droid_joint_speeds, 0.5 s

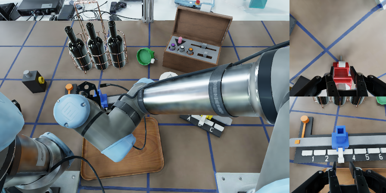R joints 147 -62 108 -154 -110 44, 322 190 77, 43 6 -90, 16 -99 1, 36. L joints -36 -72 -155 -28 88 185, 290 533 72, 17 20 -96, -76 65 0, 45. Camera 4 6 702, 54 1 -84, 1 -100 -1

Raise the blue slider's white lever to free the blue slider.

[-0.03, 0.13, -0.03, -0.11, 0.01, -0.04, 0.59, 0.00, 0.00, 0.00, 0.00, 0.00, 0.00, 0.50]
